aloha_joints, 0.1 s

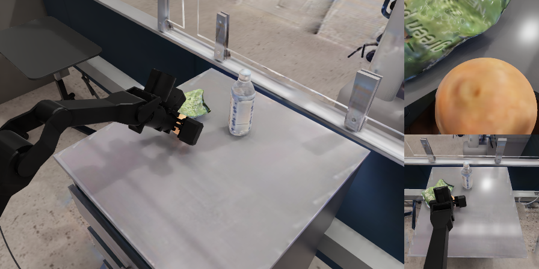R joints 10 141 111 -16 0 0, 625 115 40, 68 13 -72, 18 -98 -1, 48. Camera 182 -400 649, 52 50 -69, 70 -72 0
[0.180, 2.467, 1.940, -0.274, -0.005, 0.008, 0.56]

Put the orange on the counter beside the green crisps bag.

[0.180, 2.470, 1.926, -0.253, -0.007, 0.003, 0.48]
